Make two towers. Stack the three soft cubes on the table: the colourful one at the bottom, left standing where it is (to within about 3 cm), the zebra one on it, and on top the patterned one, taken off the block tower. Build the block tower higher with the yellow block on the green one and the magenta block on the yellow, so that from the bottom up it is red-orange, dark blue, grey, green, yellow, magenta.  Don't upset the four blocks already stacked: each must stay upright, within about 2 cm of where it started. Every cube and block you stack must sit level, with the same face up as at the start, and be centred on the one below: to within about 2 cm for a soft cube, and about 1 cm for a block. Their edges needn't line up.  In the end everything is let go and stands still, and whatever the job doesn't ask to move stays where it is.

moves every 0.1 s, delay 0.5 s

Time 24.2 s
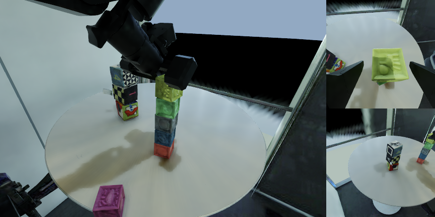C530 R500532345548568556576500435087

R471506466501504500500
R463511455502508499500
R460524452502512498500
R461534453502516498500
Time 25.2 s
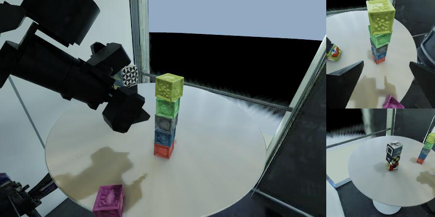C530 R477545319562564546560499420087

R487535478501510498500
R491525486501506499500
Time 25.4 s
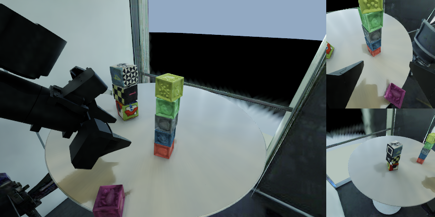C530 R471554310568562538549500413087

R497511494501503500500
R499504498
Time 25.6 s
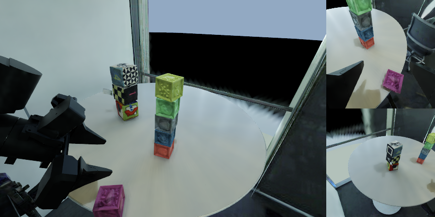C530 R465564303574560530538500407087

hold
hold
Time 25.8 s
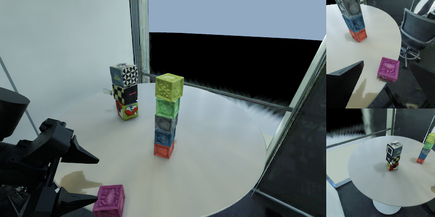C530 R462572298577559524530499405087

R505509502
R510518505
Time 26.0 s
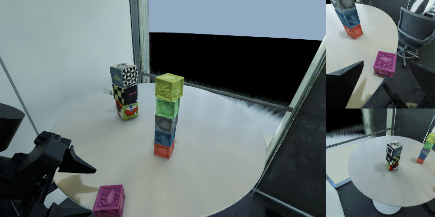C530 R461575296578559523528500404087

R515528506
R518533506
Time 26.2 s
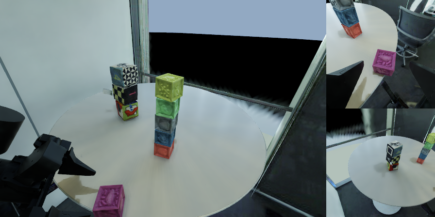C530 R461575296578559523528500404087

R515527504
R510518503
R505509501
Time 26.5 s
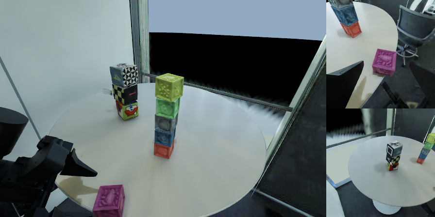C530 R462577297578559522528500404087

R502503501
hold
